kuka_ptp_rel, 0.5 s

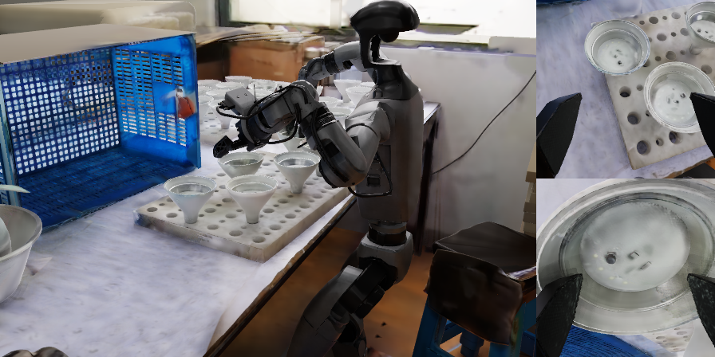R joints -107 -67 130 27 -105 -27 -55, 323 -252 122, 15 19 -97, -77 64 1, 74. L joints 17 80 70 -23 -67 84 -40, 232 274 243, 73 -34 -60, -38 -92 5, 82. Camera -302 1205 590, 41 -84 -36, -90 -44 0

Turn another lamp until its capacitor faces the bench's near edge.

R: PTP_REL {A1 -0.33, A2 -0.67, A3 -2.04, A4 -3.22, A5 9.94, A6 -10.32, A7 11.14}
R: GRIP(81.6)
